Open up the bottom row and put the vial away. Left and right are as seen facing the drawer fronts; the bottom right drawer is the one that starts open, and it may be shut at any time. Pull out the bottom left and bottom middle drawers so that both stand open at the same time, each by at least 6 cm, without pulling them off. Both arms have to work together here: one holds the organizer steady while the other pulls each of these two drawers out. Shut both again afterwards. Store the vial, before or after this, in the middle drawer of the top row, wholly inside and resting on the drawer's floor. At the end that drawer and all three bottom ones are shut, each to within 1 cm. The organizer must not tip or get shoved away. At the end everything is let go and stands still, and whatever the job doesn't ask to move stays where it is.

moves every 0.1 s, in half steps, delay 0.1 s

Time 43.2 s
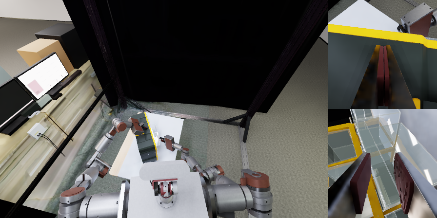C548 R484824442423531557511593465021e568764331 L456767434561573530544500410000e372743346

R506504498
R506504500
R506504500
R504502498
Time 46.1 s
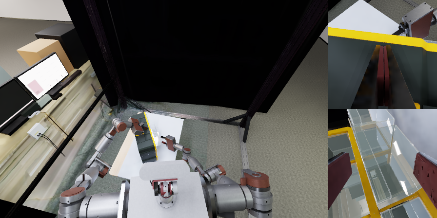C548 R488826441424532556512593464060e572766330 L456767434562573530544500410000e372743346

R510498493
R512494493
R513498491
R510498493
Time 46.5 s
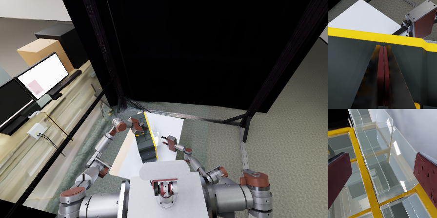C548 R490825440424532556512593464060e576768327 L456767434562573530544500410000e372743346

R510498493
R510498493
R510500495
R508498495
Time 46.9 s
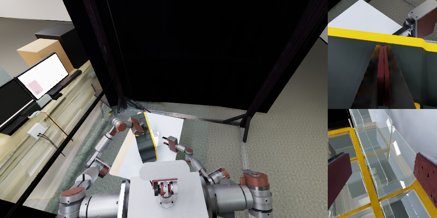C548 R492824438424532556512593464060e578770325 L456767434562573530544500410000e372743346

R506498494
R506498496
R506498496
R506498496
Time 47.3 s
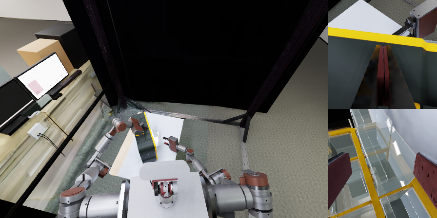C548 R493824438424532556512593464060e580771323 L456767434562573530544500410000e372743346

R506500496
R504500496
R502498496
R504498498
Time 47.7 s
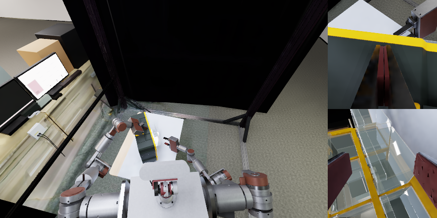C548 R494823437424532556512593464060e581772323 L456767434562573530544500410000e372743346

R504500498
R504498498
R504498496
R504500496
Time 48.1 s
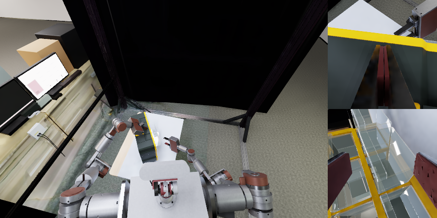C548 R495823436424532556512593464060e582772322 L456767434562573530544500410000e372743346

R504500498
R504498498
R504498496
R502500496
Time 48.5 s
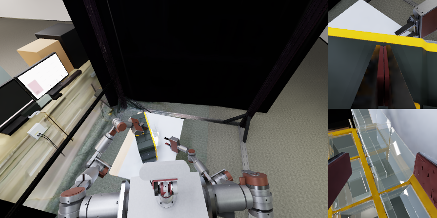C548 R496823436424532556512593464060e583772321 L456767434562573530544500410000e372743346

hold
hold
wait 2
R498500496e500502498
R491500485502498502500e499504490
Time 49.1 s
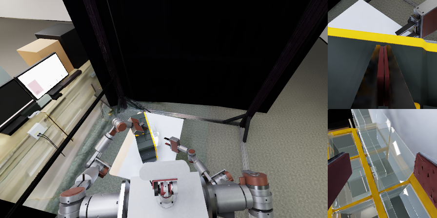C548 R496823435424532556512593464060e583773320 L456767434562573530544500410000e372743346

R484500473508496505500e493506482
R476500462512496507500e490508471
R473502452512496507500e488510465
R475502450514498507500e488510461
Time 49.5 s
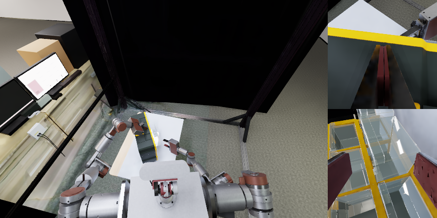C548 R492823428421525557511596473060e582774315 L456767434562573530544500410000e372743346

R477502448513500509500e487510457
R481500451513502509500e487508457
R485502455514504505500e487506459
R490504461512506505500e488506461
